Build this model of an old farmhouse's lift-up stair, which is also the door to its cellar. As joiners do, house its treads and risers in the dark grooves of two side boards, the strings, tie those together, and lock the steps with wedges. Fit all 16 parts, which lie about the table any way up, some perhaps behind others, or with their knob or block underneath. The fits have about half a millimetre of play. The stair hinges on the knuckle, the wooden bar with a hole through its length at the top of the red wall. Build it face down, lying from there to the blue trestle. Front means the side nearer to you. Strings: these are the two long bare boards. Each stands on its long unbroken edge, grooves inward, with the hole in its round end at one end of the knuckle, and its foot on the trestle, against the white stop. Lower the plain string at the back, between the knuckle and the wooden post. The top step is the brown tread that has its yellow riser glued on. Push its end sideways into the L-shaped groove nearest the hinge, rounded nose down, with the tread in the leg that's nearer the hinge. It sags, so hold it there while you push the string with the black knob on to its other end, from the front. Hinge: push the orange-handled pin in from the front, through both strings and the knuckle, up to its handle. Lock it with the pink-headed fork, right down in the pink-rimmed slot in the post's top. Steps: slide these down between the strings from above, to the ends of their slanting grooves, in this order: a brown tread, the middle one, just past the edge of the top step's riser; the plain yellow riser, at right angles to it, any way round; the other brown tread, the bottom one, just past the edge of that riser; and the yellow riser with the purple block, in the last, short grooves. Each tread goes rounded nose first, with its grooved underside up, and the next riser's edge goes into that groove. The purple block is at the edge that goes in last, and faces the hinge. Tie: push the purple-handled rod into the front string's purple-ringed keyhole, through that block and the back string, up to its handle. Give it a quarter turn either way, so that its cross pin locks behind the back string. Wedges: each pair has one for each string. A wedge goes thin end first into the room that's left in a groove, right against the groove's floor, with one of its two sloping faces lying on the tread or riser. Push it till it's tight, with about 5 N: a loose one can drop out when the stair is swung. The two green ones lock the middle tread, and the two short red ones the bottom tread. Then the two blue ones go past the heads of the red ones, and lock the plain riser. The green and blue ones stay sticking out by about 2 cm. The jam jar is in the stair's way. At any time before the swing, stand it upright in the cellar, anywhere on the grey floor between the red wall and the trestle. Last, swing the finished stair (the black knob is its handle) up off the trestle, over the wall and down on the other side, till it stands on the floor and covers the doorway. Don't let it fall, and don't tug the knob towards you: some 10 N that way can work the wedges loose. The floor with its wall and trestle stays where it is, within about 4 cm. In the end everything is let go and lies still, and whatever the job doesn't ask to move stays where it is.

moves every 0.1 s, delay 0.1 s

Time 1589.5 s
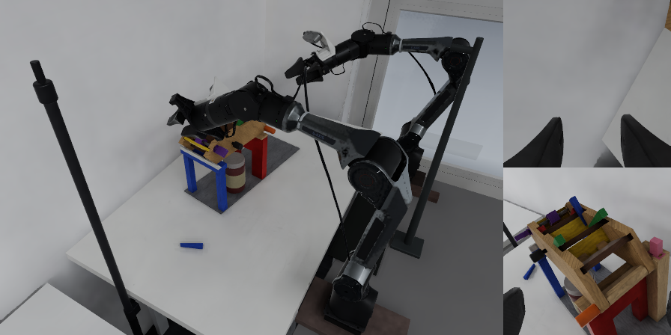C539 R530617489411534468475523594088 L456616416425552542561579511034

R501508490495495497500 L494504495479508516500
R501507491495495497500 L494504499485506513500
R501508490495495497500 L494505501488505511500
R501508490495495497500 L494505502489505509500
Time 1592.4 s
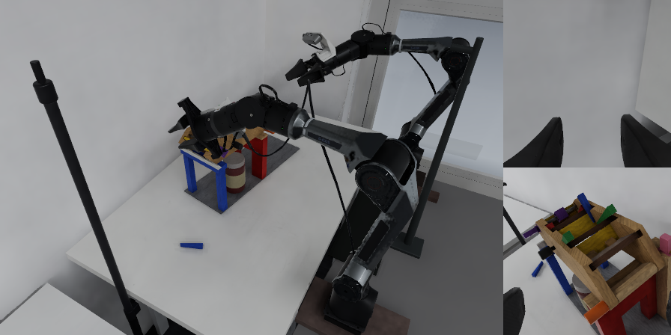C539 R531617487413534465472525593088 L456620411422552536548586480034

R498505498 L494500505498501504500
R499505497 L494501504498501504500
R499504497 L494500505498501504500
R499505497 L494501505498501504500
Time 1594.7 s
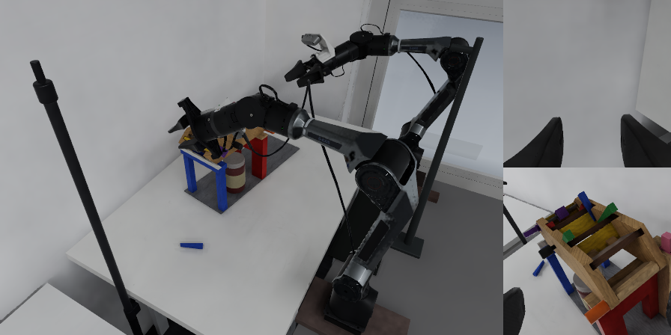C539 R530618487413534464472526592088 L456620411422552536548586480034

L494500505498501504500
L494501505498501504500
L494500505499502504500
L495501506499502504500
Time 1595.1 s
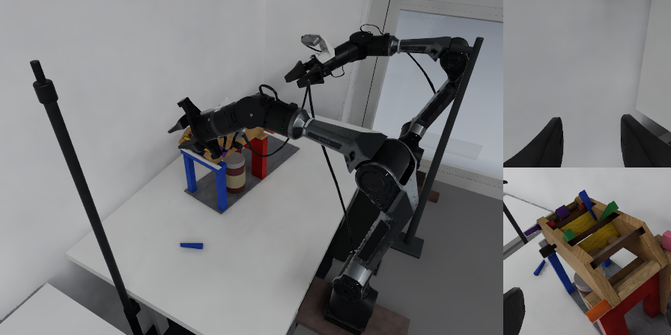C539 R530618487413534464472527592088 L456620411422551536548586480034

L494501505498502504500
L494501505498501504500
L494500505498501504500
L494500505498501504500
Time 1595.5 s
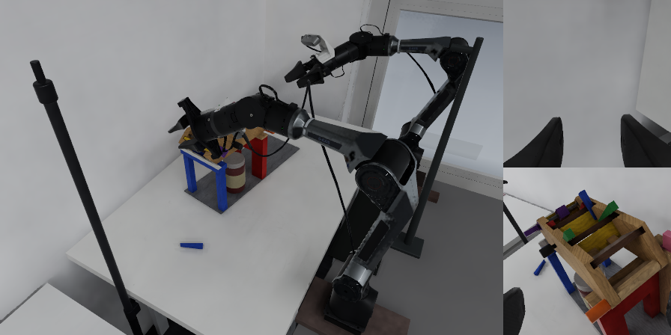C539 R530618487413534464472527592088 L456620411422551536548586480034

L494501505498501504500
L494501505498501504500
L495501505498502504500
L495501506498502504500
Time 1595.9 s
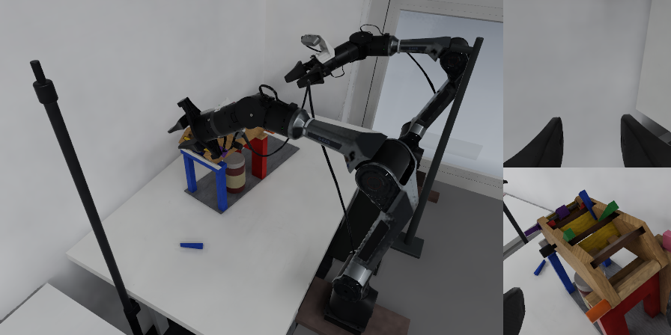C539 R530618487413534464472527592088 L456620411422551536548586481034

L495501506498502504500
L495501505498502504500
L495501505498502504500
L494500506498502504500
L494500505498502504500
L495501505498501504500
L494500505499501504500
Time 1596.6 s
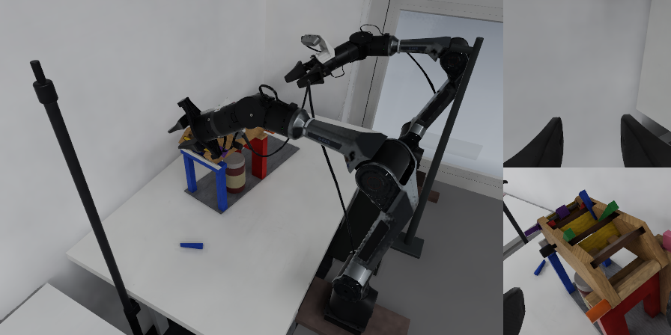C539 R530618487413534464472527592088 L456620411422551536547586480034

L494500505499501504500
L495501505498502504500
L494501505498502504500
L494501505498502504500
L494501505498501504500
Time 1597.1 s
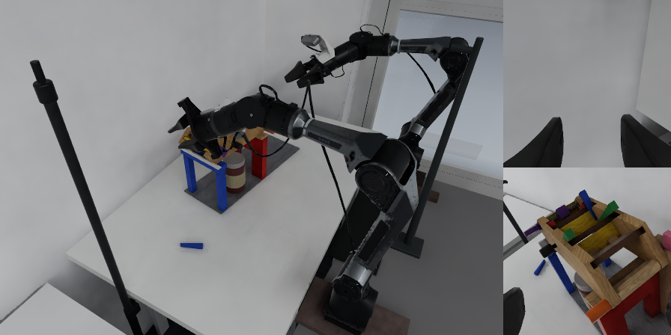C539 R530618487413534464472527592088 L456620411422551536547586480034

L494500505499501504500
L494500505499501504500
L494501505498501504500
L494500505498501504500
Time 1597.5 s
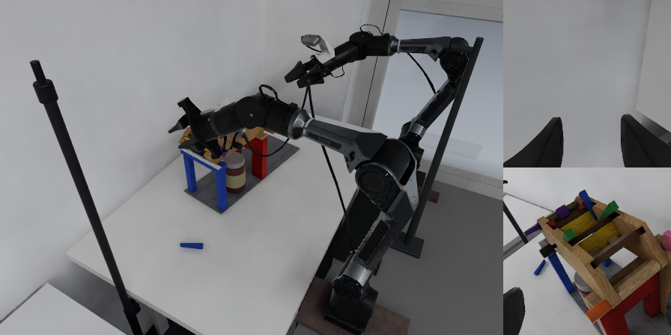C539 R530618487413534464472527592088 L456620411422551536548586481034

L495500505499502504500
L495501506498502504500
L494501505498502504500
L494501505498502504500
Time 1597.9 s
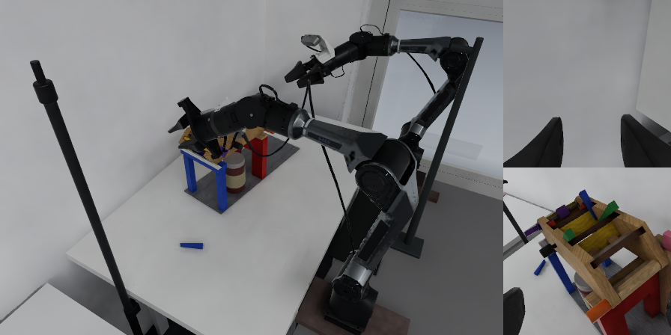C539 R530618487413534464472527592088 L456620411422551536548586480034

L494501505498502504500
L494501505498501504500
L494500505498501504500
L494501505499501504500
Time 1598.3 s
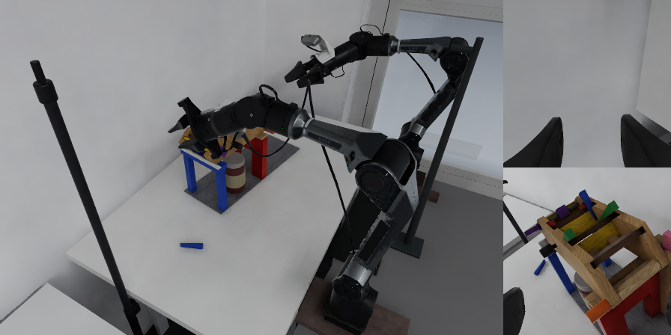C539 R530618487413534464472527592088 L456620411422551536548586480034

L494501505499501504500
L494501505498501504500
L494501505498501504500
L494501505498502504500
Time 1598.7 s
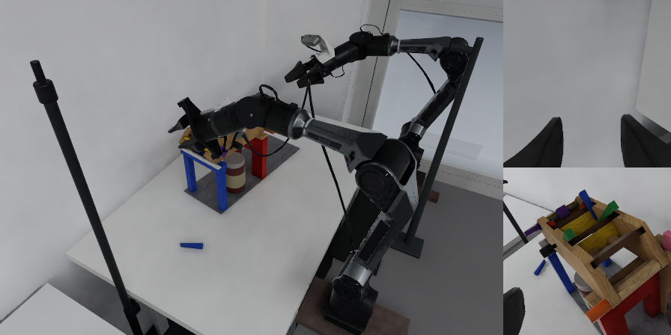C539 R530618487413534464472527592088 L456619411422551536548586481034

L495501506498502504500
L495501506498502504500
L494501505498502504500
L494501505498502504500
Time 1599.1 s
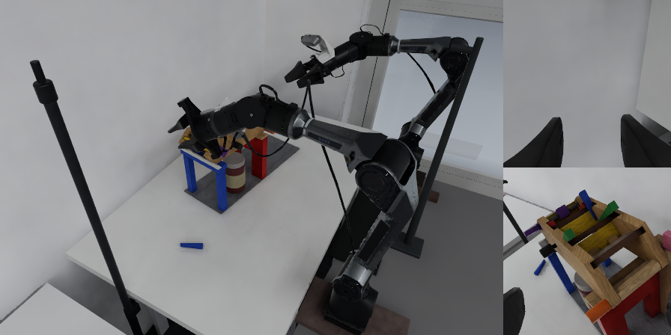C539 R530618487413534464472527592088 L456619411422551536547586480034

L494501505498501504500
L494501505498501504500
L494501505499501504500
L495501506499502504500
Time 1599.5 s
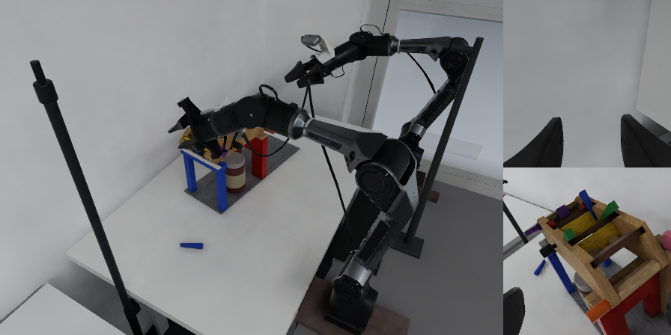C539 R530618487413534464472527592088 L456619411422551536547586480034

L495501506499502504500
L495511503491504505500
L495521501484506507500
L495532499478508507500
L495537499475510507500
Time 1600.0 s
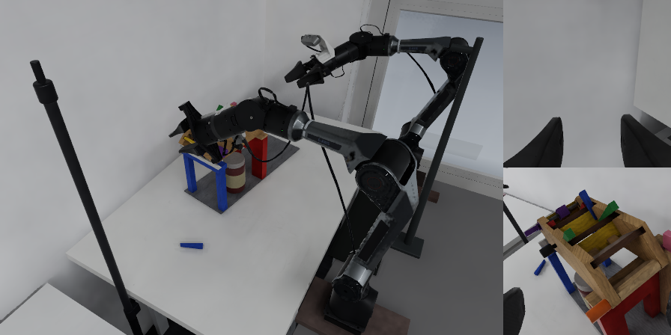C539 R530618487413534464472527592088 L456623410422553533546584473034

L497541500475511506500
L498545501474511504500
L499549501474512503500
L500551500474513502500
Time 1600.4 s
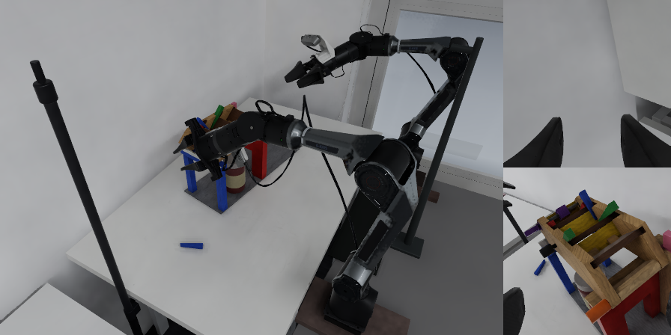C539 R530618487413534464472527592088 L457633407424559527541576450034

L501552498474513501500
L503551498474514501500
L505551497474515500500
L507550496474515500500
